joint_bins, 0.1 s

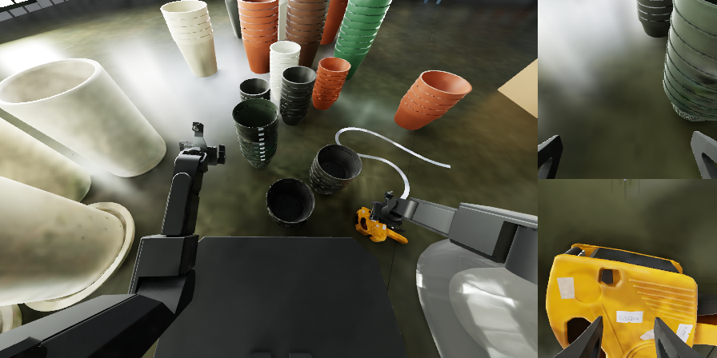R joints -28 47 78 -50 -99 -14 34, 416 -472 56, 1 0 -100, -36 -93 0, 41. L joints 8 -9 0 96 1 -1 -46, 612 263 330, 85 7 -52, 0 -99 -14, 99. Torso joints 323. Base. Camera 218 24 768, 50 1 -86, 1 -100 -1

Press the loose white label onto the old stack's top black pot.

128 127 128 129 128 129 128 107 128 128 128 128 128 128 128 253 128 128 128 128
